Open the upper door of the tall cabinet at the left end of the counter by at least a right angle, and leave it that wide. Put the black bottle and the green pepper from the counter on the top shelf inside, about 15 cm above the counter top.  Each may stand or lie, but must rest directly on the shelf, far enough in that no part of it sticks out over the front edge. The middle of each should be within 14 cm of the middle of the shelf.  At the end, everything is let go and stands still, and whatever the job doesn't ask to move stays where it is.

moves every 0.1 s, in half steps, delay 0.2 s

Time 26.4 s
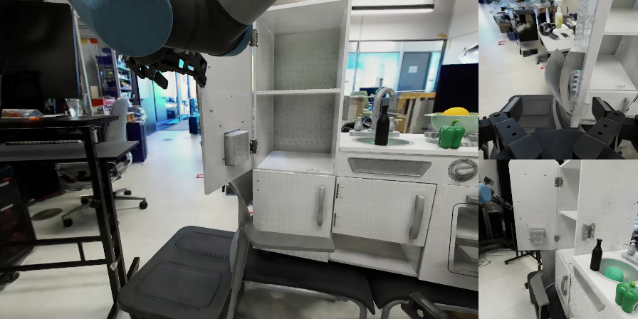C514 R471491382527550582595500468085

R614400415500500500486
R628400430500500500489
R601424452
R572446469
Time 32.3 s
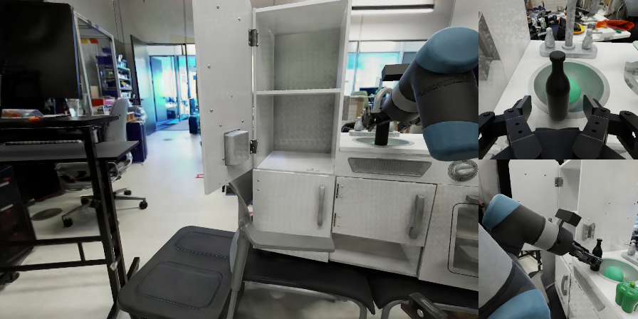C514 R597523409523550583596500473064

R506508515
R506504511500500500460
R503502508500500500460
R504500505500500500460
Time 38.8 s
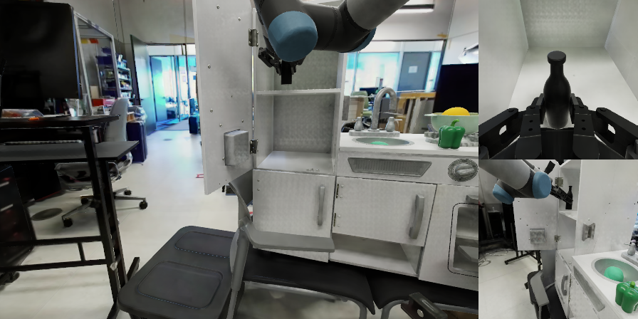C514 R536481436530550581594500465028

R516508545
R517508547
R519508549
R517506542
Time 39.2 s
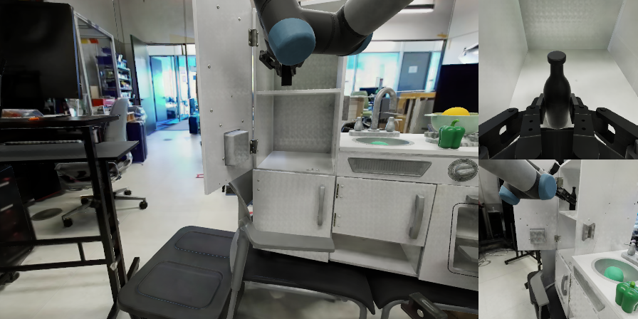C514 R537482440530550581594500465028

R516508538
R514510532
R512514526
R510516520
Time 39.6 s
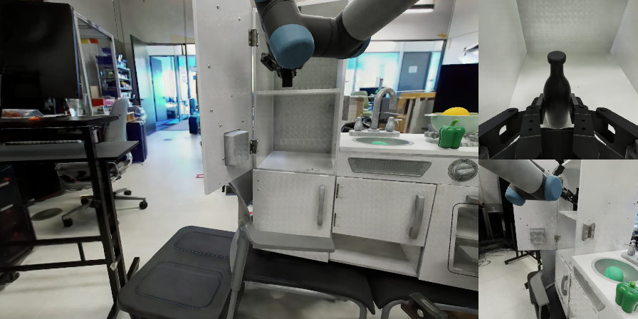C514 R539483445530550581594500465028

R508514514
R507512510
R506508508
R505506506
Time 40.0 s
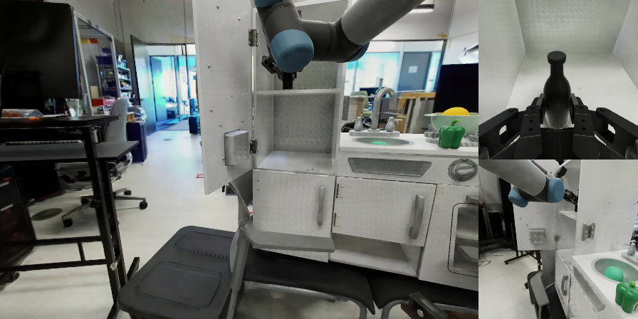C514 R539485447530550581594500465028

R504504505500500500522
R504502505500500500522
R504502505500500500522
R504500502500500500522
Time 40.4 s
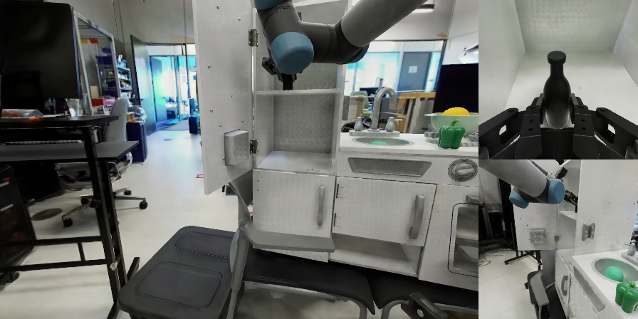C514 R539485447530550581594500465028

R503500500500500500519
hold
R495490486
R490482473
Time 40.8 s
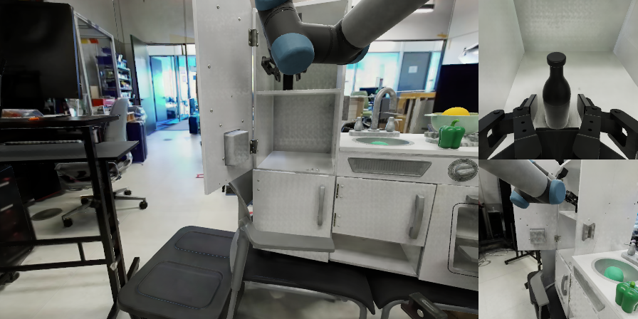C514 R540485448530550581594500465050

R476460438
R465436406
R460418378500500500530
R458406359500500500530
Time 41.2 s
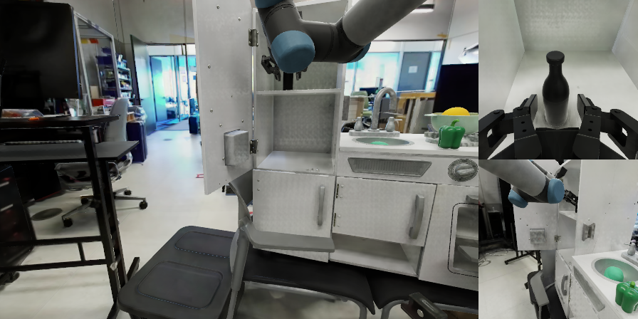C514 R539483444530550581594500465050

R467424385500500500530
R474422380500500500530
R479420374500500500519
R492412362500500500505
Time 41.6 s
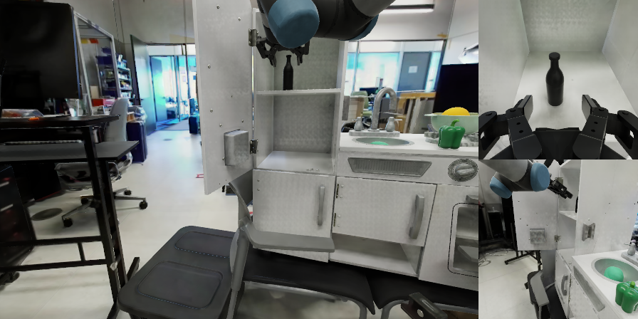C514 R535474430530550581594500465075

R504406350
R509424381
R529424384
R548422387
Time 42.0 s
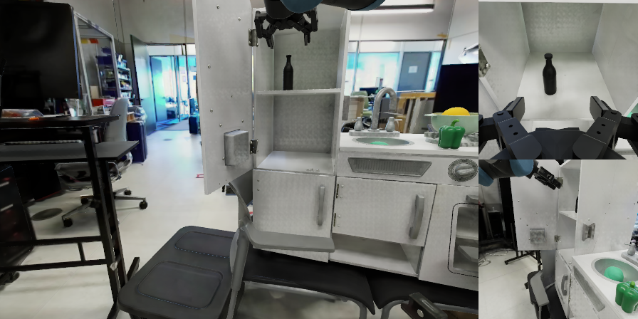C514 R534464414530550581594499465080

R575414390
R595408393
R581426418
R557448443
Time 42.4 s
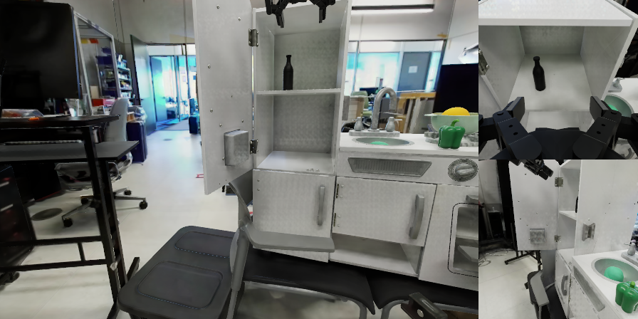C514 R540455402530550581594499465080

R534470465
R517484480
R509490488
R504494492
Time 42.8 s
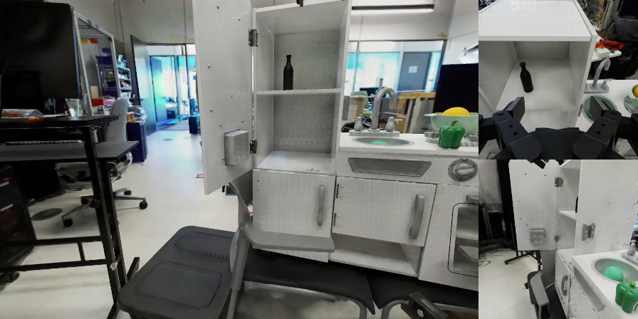C514 R547450396530550581594500465080

R502496493
R500498497
hold
hold
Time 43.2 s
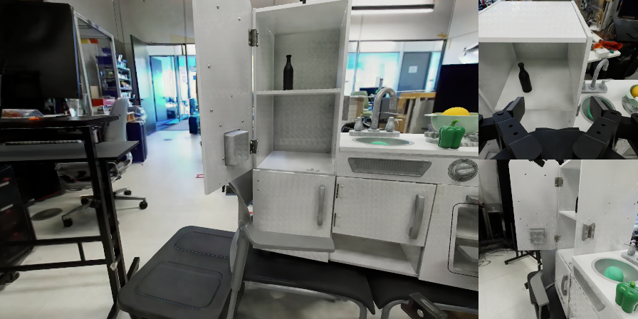C514 R548449395530550581594500465080

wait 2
R506510505
R528534514500504500500
R560570528500506500500
R600614538500512500500
R642656544498514501500
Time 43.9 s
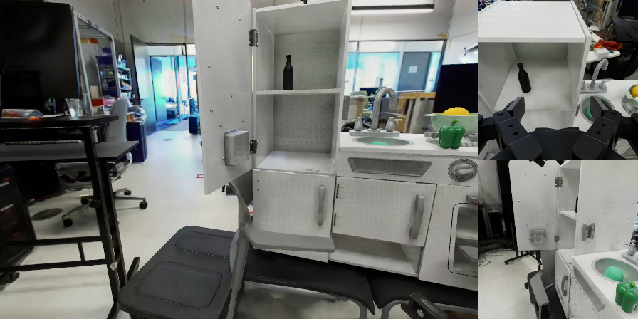C514 R549451395531550581593500465080

R681692540498518501500
R651658530498514501500
R674674516500516500500
R691682496500518500500
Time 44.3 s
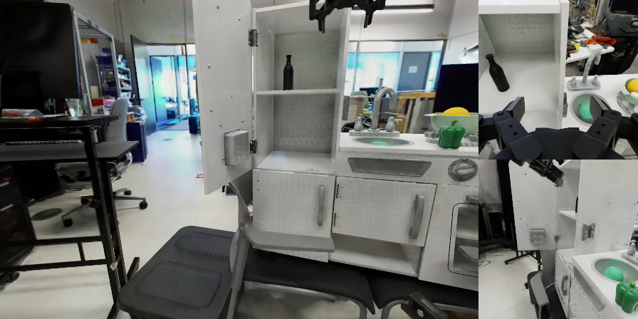C514 R564466400535550579592500460080

R654648490500516500500
R676658472500518500500
R683660451500518500500
R696666432500520500500
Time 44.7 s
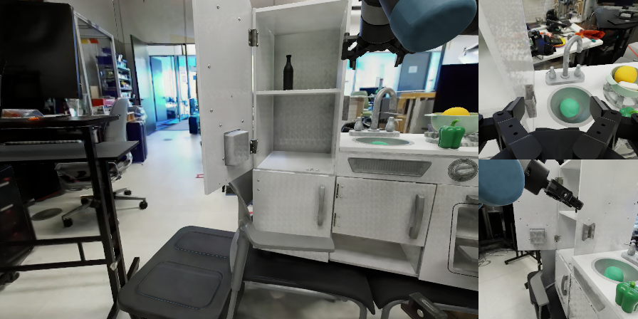C514 R587488401541550576588500453080

R655630440500514500500
R645620430500514500500
R627604426500514500500
R612590427500512500500
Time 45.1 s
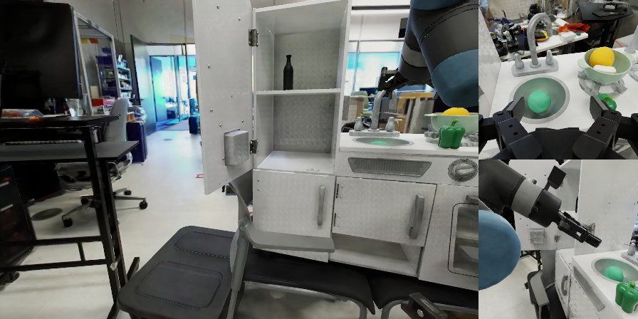C514 R608505394546550573585500447080

R588570437500510500500
R559548456500506500500
R534530472
R519518486
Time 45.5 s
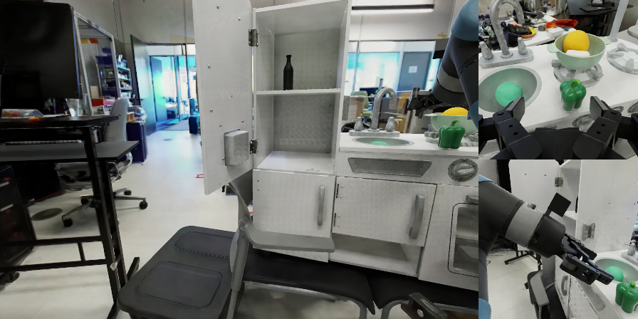C514 R620515386550550571582500443080

R510510493
R505506496
R502504499
hold
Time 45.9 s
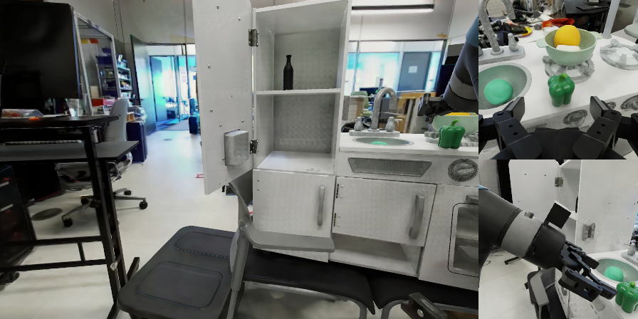C514 R622517384550550571582500442080

hold
hold
hold
hold
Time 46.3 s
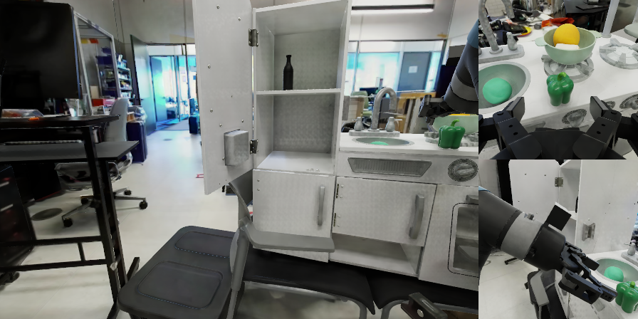C514 R623517384550550571582500442080

R506504508
R513508518
R521514525
R522514526
R526516528
R527516530
R529518533
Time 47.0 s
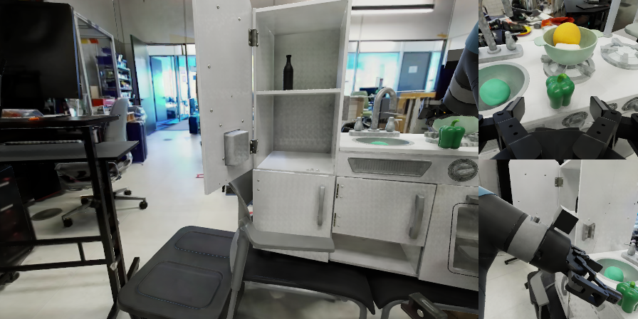C514 R625519387550550571582500442080

R527516530
R527518530
R528518531
R527520533
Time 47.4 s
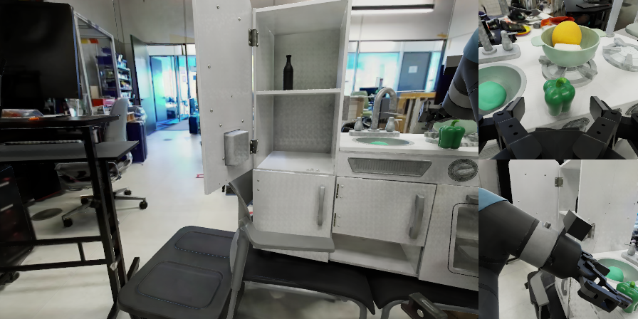C514 R628521390550550571582500442080

R525518531
R522514526
R518512521
R514508515
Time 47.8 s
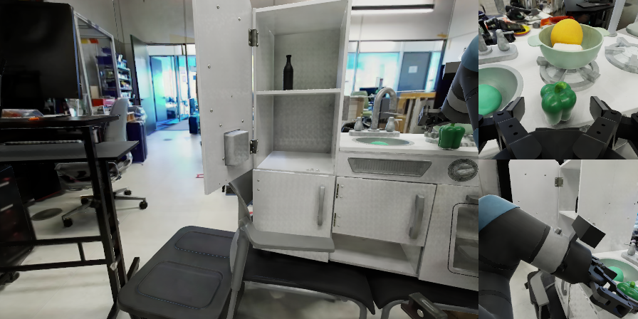C514 R631524394550550571582500442080

R508506511
R506502508
R504502505
R502500503500500500460
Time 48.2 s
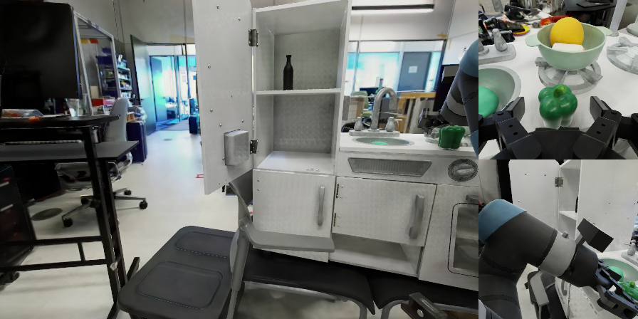C514 R632525395550550571582500442080

R504500502500500500460
R504498502500500500460
hold
R501500502500500500460
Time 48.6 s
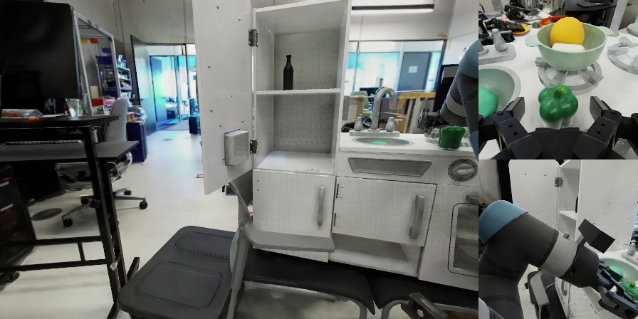C514 R632525396550550571582500442069

R500500500500500500460
R499500498500500500460
R499500498500500500460
R499500498500500500460
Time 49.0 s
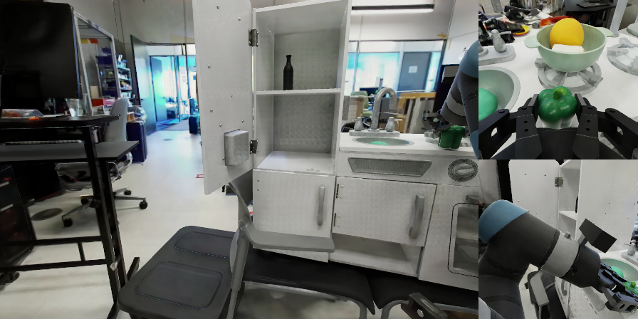C514 R632525396550550571582500442042

R499500498500500500460
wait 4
R500490500
R500480500
R467460502500498500490
R434444504500494500490
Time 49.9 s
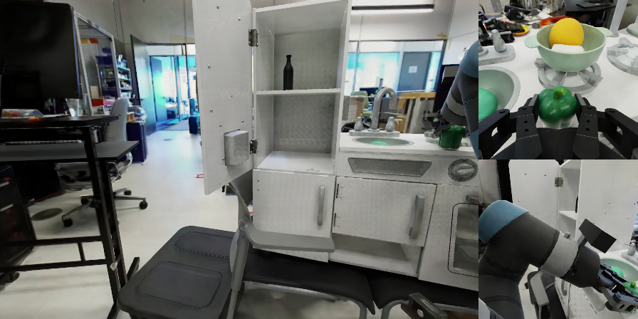C514 R632524396550550571582500442042

R402430503500492500490
R382420503502490499490
R372414502502488499490
R367410502502488499490
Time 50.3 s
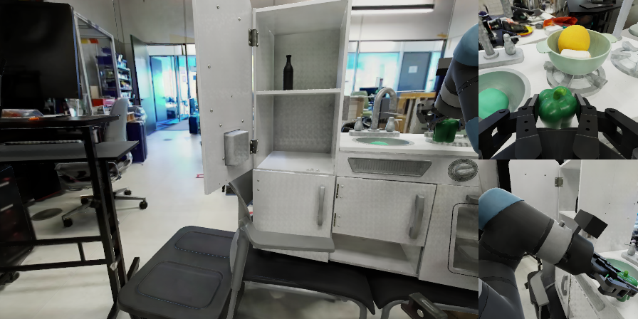C514 R625518396548551571583500444042

R365410503502488499490
R362410502502488499490
R362410505502488499490
R362408505501488502490
